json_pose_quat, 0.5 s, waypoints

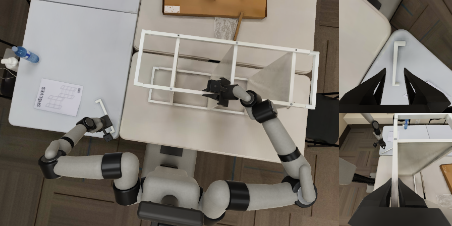R 397 -79 509, -2 74 -67, 100 2 0, 15. L 203 426 101, 0 0 -100, -60 80 0, 43. Camera 227 38 1309, 8 2 -100, 15 -99 0
{"right": {"position": [0.397, -0.079, 0.509], "rotation": [0.290, -0.639, -0.653, -0.283], "gripper": 0.015}, "left": {"position": [0.203, 0.426, 0.101], "rotation": [0.001, -0.316, 0.949, -0.001], "gripper": 0.043}}

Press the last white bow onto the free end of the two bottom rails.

{"right": {"rotation": [0.291, -0.639, -0.654, -0.283], "gripper": 0.000}, "left": {"position": [0.200, 0.427, 0.075], "rotation": [-0.003, -0.298, 0.954, 0.004], "gripper": 0.044}}
